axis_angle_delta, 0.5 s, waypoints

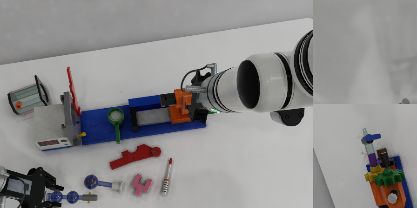R 406 -58 201, 43 10 -89, -88 25 -40, 26. L 296 236 64, -8 -51 -86, 99 -17 1, 26. Camera 110 55 785, 45 -7 -89, -15 -99 0

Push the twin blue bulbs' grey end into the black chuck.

right position: -1.5 -6.2 -1.0; rotation: -0.71 -0.30 0.64 16.7; gripper: 2.6
left position: 0.0 0.0 0.0; rotation: -0.47 0.45 0.75 0.1; gripper: 0.0
